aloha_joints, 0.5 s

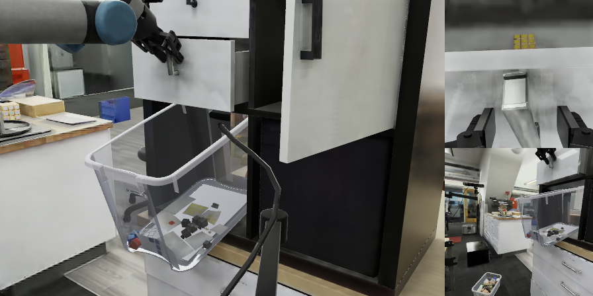R joints -192 -84 86 -141 -82 -7, 706 25 476, 76 -1 -65, -1 -100 0, 46. Camera -113 -741 570, 77 57 -28, 59 -80 0
[-3.350, -1.466, 1.504, -2.463, -1.425, -0.129, 0.54]

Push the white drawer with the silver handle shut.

[-3.334, -1.379, 1.405, -2.451, -1.437, -0.118, 0.55]
